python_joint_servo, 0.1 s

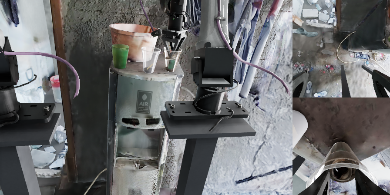R joints -1 112 83 -60 1 -53, 368 -236 72, 2 -1 -100, 79 -62 2, 35. L joints 13 74 89 -78 7 11, 277 271 300, 47 -2 -88, 0 -100 2, 90. Camera -412 0 279, 87 -16 -46, -15 -99 7
right.servo_j([-0.009, 1.962, 1.450, -1.041, 0.016, -0.918])
right.gripper.move(0.035)
left.servo_j([0.225, 1.292, 1.561, -1.360, 0.121, 0.185])
left.gripper.move(0.090)

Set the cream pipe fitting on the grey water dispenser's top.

right.servo_j([-0.013, 1.990, 1.445, -1.035, 0.013, -0.920])
right.gripper.move(0.027)
